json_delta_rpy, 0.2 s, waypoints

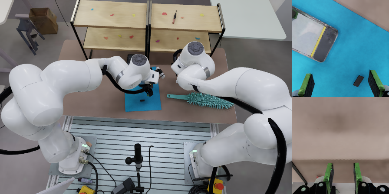R 465 -232 117, 28 0 -96, -1 100 0, 36. L 349 -17 50, 8 -9 -99, -80 -60 -1, 87. Camera -170 -28 1041, 43 0 -90, 4 -100 2

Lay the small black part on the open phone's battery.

{"right": {"position": {"x": 0.0, "y": 0.1, "z": 0.1}, "grip": 0.42}, "left": {"position": {"x": -24.0, "y": 4.3, "z": 1.5}, "rotation": {"roll": -0.2, "pitch": 0.7, "yaw": -15.9}, "grip": 1.00}}
